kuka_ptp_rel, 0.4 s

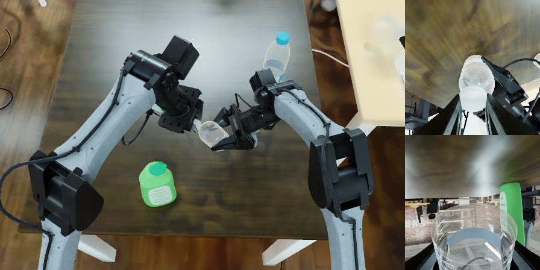R joints 18 138 110 -58 -63 95, 401 -22 87, -25 86 -45, -96 -27 3, 55. L joints -30 127 129 -77 16 -98, 394 27 173, 7 -36 -93, 91 -37 21, 28. Camera 2 1 883, 45 1 -89, 3 -100 1

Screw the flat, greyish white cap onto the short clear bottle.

R: GRIP(48.6)
L: PTP_REL {A1 -0.03, A2 -0.20, A3 -0.61, A4 0.59, A5 -0.07, A6 -0.20}
L: GRIP(22.9)
